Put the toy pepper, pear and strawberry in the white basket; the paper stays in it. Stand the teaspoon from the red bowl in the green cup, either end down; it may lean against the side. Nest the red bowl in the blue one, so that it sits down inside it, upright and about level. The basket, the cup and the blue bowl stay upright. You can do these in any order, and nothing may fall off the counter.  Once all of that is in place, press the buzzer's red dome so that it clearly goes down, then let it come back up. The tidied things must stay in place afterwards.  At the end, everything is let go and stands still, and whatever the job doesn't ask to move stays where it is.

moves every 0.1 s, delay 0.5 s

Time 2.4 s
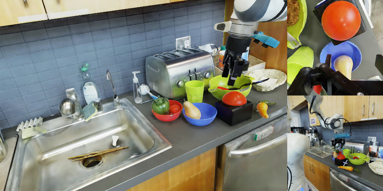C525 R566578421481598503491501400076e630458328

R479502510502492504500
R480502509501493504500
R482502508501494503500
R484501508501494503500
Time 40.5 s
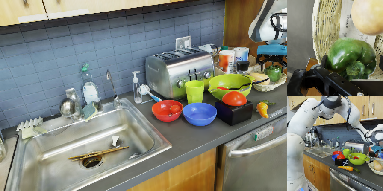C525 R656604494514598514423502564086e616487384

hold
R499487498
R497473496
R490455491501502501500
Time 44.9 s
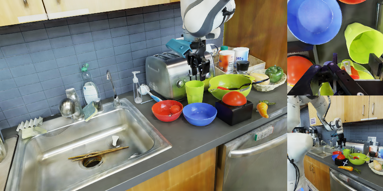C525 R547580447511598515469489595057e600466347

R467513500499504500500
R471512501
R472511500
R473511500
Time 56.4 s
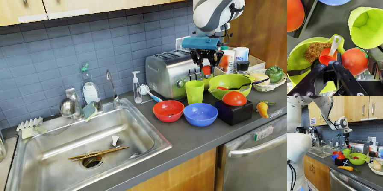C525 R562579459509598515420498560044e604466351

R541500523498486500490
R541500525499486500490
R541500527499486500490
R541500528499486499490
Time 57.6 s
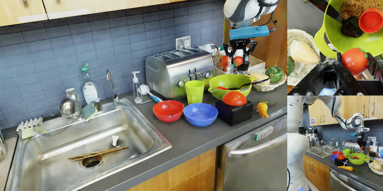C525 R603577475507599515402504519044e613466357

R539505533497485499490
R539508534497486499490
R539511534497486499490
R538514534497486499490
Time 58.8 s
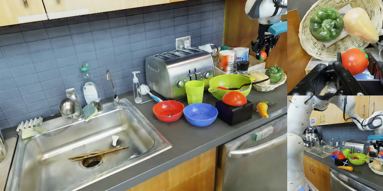C525 R641582494506599515404510474044e620476374

R506528522501497501490
R505526520
R505525518
R505523516
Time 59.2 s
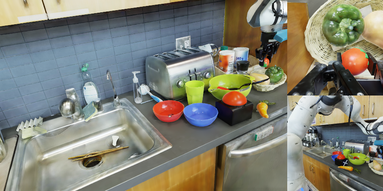C525 R648594498506599512409511460044e622483382

R504521516
R504519516
R503517515
R503517515
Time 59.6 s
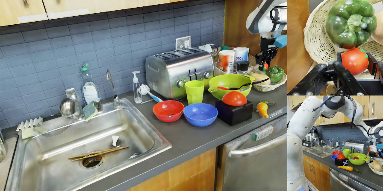C525 R649599501506599512410511458044e623487386

R503517515
R502514514
R502512513
R501509513
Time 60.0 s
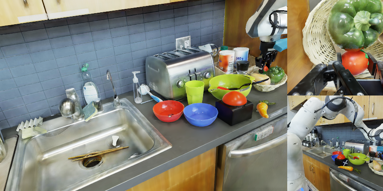C525 R650604501506599512410511457044e623490388

R501508512
R501508512
R501508512
R501508510
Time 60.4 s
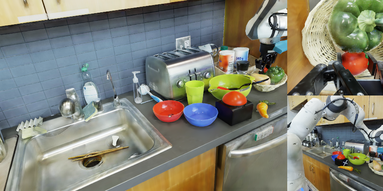C525 R651606502506599512410511457044e623491389

R501506508
R500503505
R499500502
R499498500
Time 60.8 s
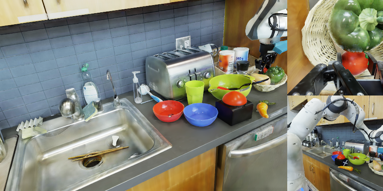C525 R651606503506599513410511457044e624492389

R499498498
R500498497
R500499497
R500499497
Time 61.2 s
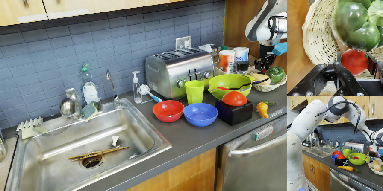C525 R651609505505599513410510458044e624495391

R500499497
R500499497
R500499497
R500499497
R500499497
R500499497
R500499497
R500499497
R500499497
R500499497
R500498497499500500514
R500498498500500500509
R500499499500500500509
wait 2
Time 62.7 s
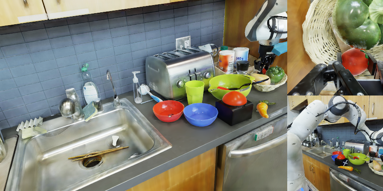C525 R651608506505599513410510458044e624495391

hold
hold
hold
hold
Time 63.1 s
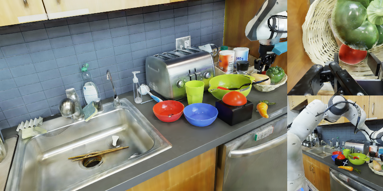C525 R651608505505599513410510458053e624494391

R499486499
R499472497
R496452493501502500500
R494438488501503500500
R484436477501505500481
R474440468501507500481
R465457462500508500483
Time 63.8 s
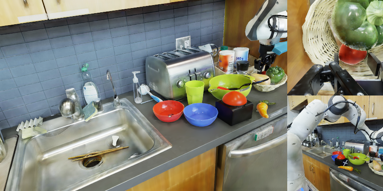C525 R651607505505599513410510458053e624493390

R461472460500508500493
R463484462500507500500
R466492464501507499500
R467496466502508499500
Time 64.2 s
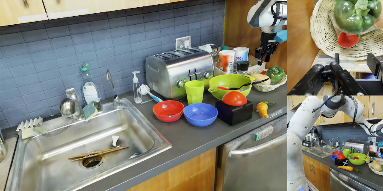C525 R649591504503599516409509459046e624486384

R468497469503508499500
R467498469504507499500
R466497470504507499500
R467497471504507499500
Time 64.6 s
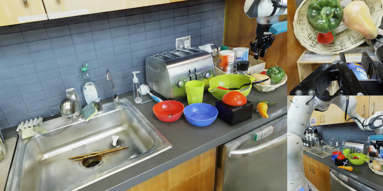C525 R636581495502599515407507464034e621475373

R466496471504507500500
R466496471504507500500
R467496473504507500500
R466496473504507500500
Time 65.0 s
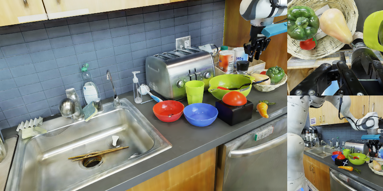C525 R623581485502599517405507470034e619470365

R465496473504507500500
R465496474504507500500
R464496474505507501500
R462496474505507501500
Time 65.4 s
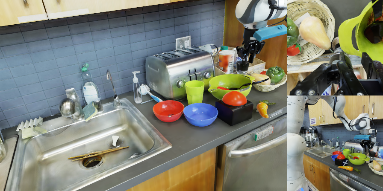C525 R613581477502598518404507474034e618466359

R463496474505507501500
R462495474504507501500
R462495474504507501500
R463495476504506501500
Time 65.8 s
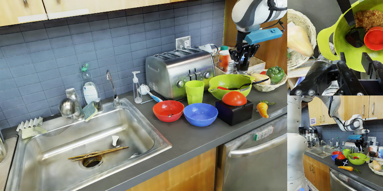C525 R601581468503598520402507480034e618463352

R463495476505506501500
R462496476505507502500
R463496476505507502500
R462496476504507502500
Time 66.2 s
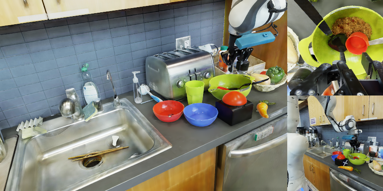C525 R590581461503598521401507484034e618462348

R461496476504506502500
R462496477504506502500
R461496477504506501500
R461496476504507501500
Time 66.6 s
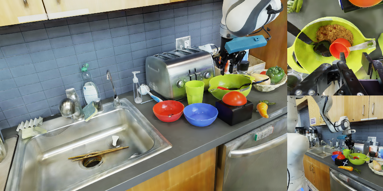C525 R577581452504597523401506490034e618460343

R462496477504507501500
R462496476504507501500
R463496475504507501500
R464496476503507501500
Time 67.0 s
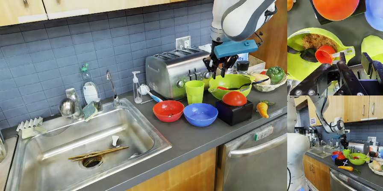C525 R567581445503597525400505494034e618460341

R464497476503507500500
R463498476503507500500
R463498478504507500500
R460500480504507500500
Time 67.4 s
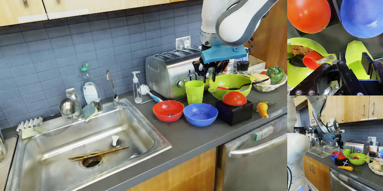C525 R555581437503596528400503499034e616460339

R459503481504507500500
R458505484503507500500
R456509486503508500500
R454513488503508500500
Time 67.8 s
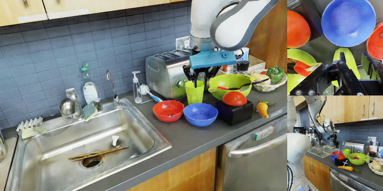C525 R544581428503596529400502503034e614460338

R456514490503507500500
R464512496503506500500
R469512499502504499500
R472511501502504499500
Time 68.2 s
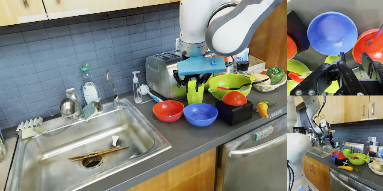C525 R533581419503595531400501508034e612460337

R474510501502503499500
R475509501502503499500
R477508501502502499500
R479507502502502499500
